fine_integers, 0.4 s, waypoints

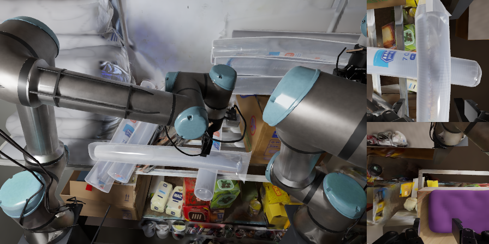R 307 -567 348, 0 0 -100, 4 100 0, 51. L 213 -76 183, 8 12 -99, -99 11 -7, 88. Camera -344 -12 771, 76 1 -65, 1 -100 -1
30714,-56685,34770,587,31376,-42,5139,21309,-7577,18283,-20100,22244,577,8760

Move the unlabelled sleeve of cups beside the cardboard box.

30715,-56686,34769,580,31375,-44,5111,21734,-6329,9057,-20176,22312,417,8760
